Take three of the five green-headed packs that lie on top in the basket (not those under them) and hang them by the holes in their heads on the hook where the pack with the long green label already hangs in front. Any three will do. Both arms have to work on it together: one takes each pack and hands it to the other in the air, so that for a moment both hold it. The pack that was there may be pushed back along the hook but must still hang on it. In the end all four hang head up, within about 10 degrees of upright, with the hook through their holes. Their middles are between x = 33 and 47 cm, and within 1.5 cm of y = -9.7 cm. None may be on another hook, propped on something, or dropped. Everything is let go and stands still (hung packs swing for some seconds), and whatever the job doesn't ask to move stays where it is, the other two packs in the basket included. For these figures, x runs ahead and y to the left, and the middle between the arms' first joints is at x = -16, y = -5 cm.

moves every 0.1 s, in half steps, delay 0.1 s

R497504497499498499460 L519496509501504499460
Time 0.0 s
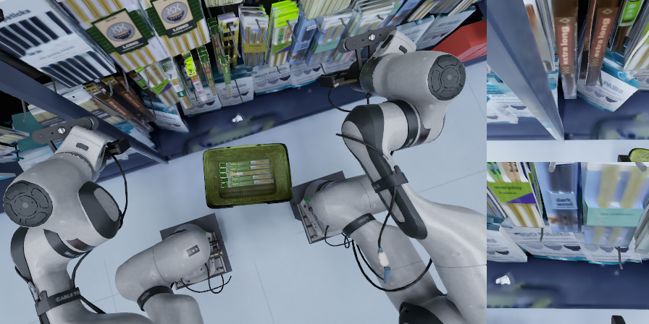C582 R566677338483587546595502532088e603629190 L406678284484589544595502531088e474627149

R493506496499498499460 L539490517503510500460
R474526484491494498460 L550488522503512500460
R458542475486490495460 L546490518503510500467
R452544472484488494464 L539492514503508500477
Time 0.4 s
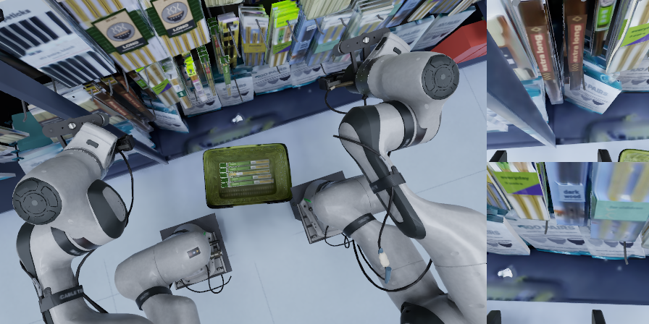C582 R562682335483590540593501537055e604628192 L414676288487588546597502524055e472628148

R455540475486488495474 L542490517503508500488
R455542472484488494484 L543490518504508498500
R455542475486488495494 L542492519504510498500
R455542475486488495500 L540492518503510500500
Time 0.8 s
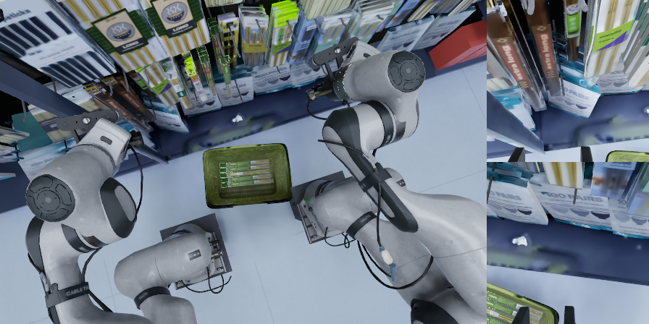C582 R552691328484595527589502546028e606623199 L424674292491586549599501517042e469629146

R456542474486488495500 L543492518503510500500
R456542474484488494500 L540490518503508500500
R455542475484490494500 L540490518504508498500
R452542475484488494500 L542492519503510500500
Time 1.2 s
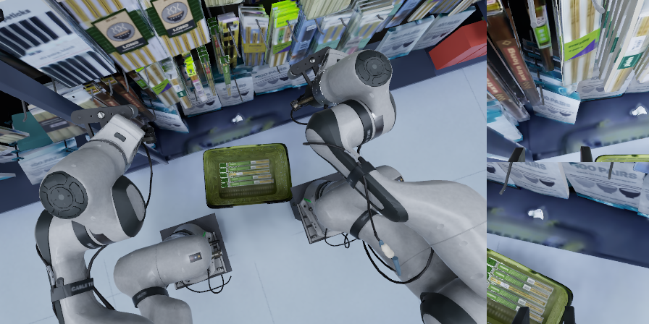C582 R544699323486598517585503553028e606617206 L431672295494585552599500511042e466628145

R454538474486488495500 L542492519503510500500
R455538475486488495500 L541492521503508500500
R455540475486490495500 L541490521503508500500
R455542475486490495500 L540492518501508499500
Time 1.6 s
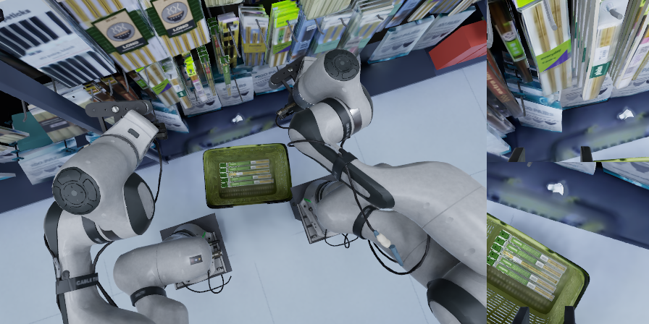C582 R535708317490599505580505560028e604610216 L439670298497584554600501504042e462627145

R454542476487488493500 L542492519503510497500
R455542475486486495500 L542492519504510498500
R454542476486488495500 L542492519503510500500
R458544478487488496500 L540492518503508500500
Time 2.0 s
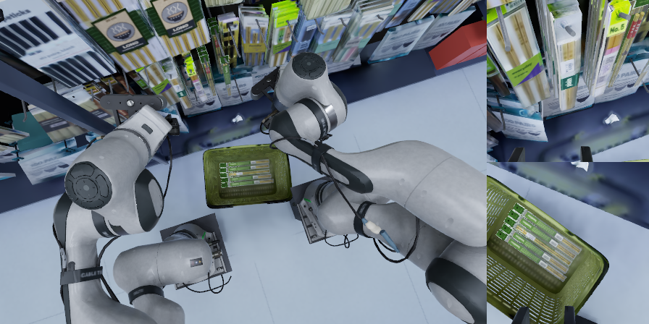C582 R526717312494600494574508566028e598604228 L448668302502583556600500497042e459625147

R459548476488486495500 L541490521503508500500
R461546475490488496500 L542492519503508500500
R462548476491486498500 L542492519503510500500
R464550475491484498500 L542490519503510500500
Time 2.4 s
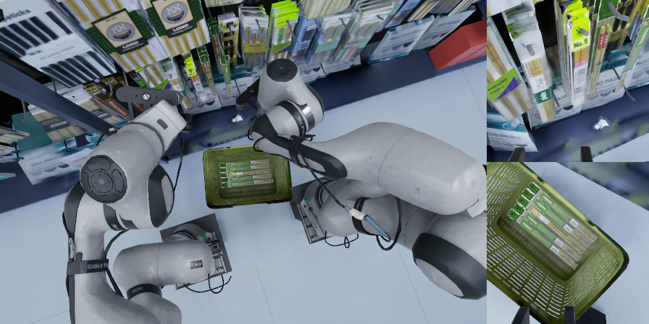C582 R518727306498599486567511573028e589601240 L456666306505582557600501491042e457623149

R466552475491486498500 L540492518501510499500
R466554477493486499500 L526494513
R469554477493486499500 L512496508
R471554476494486497500 L507500504503502500500
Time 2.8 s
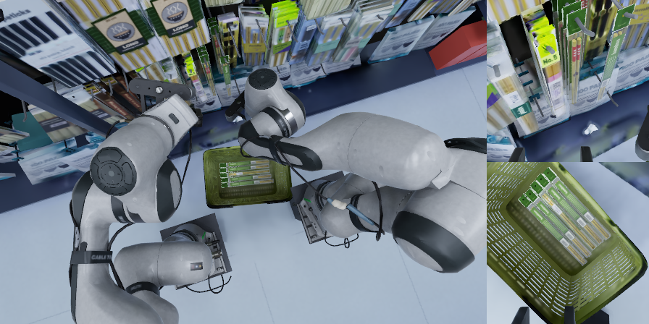C582 R512738301502598481559514579028e580600249 L461665308508582557599500486042e455620151

R472556477496484499500 L509500502
R475558477497484500500 L509500502
R479558475499484501500 L509498502
R479560475500484500500 L509498502500502500500
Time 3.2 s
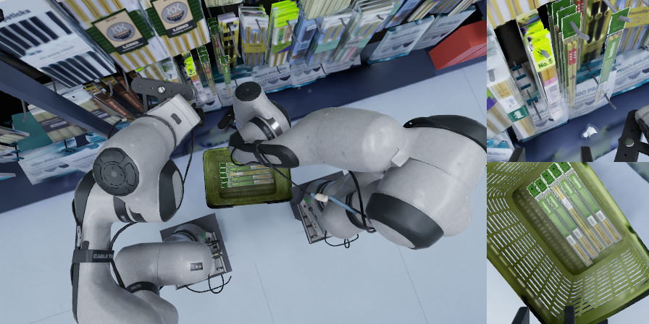C582 R507752295506598479548515586028e568601258 L463664309508581558599500485042e454620151

R482562478501484501500 L510500504
R484560479501484501500 L509500505
R486562479503484503500 L504500504
R489564479503482503500
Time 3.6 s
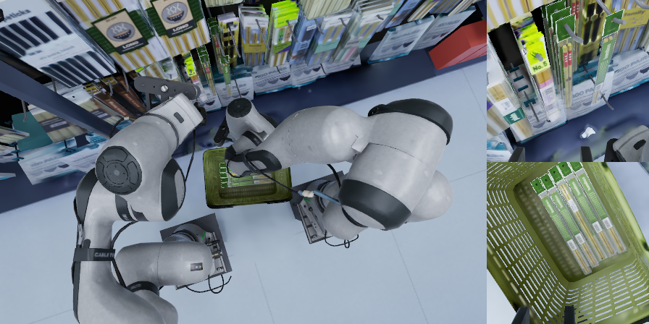C582 R505762291508598481538515591028e558604264 L464664309509581558599500484042e454620152

R491562478503484503500
R495564479506484503500
R495564482507482504500
R498564482507482504500
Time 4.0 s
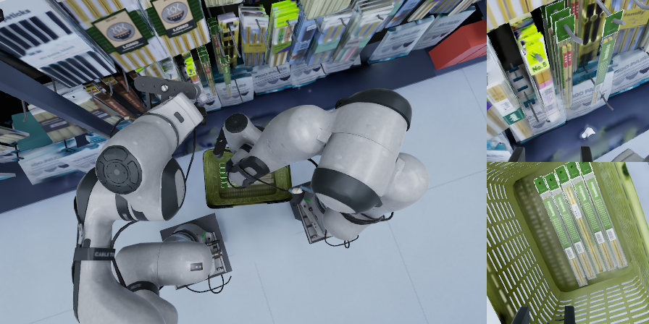C582 R503777286508599486524512596028e546611271 L464664309509581558599500484042e454619152

R499566480506482505500
R499564483507482507500
R501562482507484507500
R501564482509484505500
